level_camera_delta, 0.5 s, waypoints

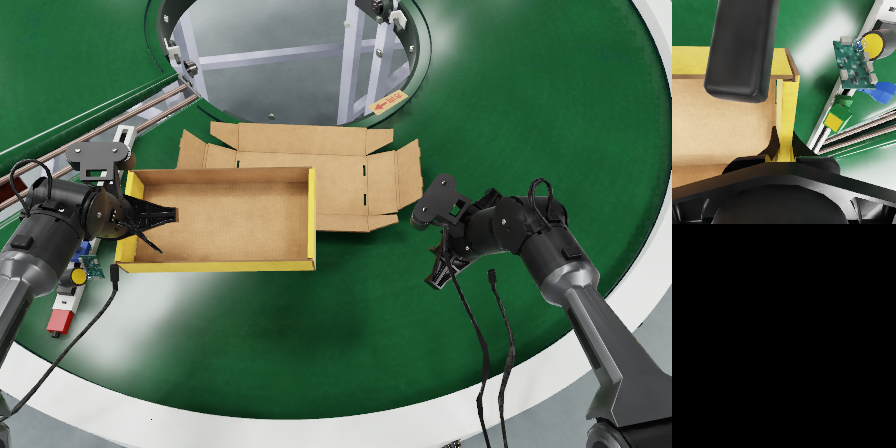R 199 710 362, -21 92 34, -58 16 -80, 30. L -265 703 384, -3 90 44, -100 -1 -6, 8. Camera 850, 5 88 48, 100 -5 0

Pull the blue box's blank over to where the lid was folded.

R512486554496540533501 L500496502502500500492
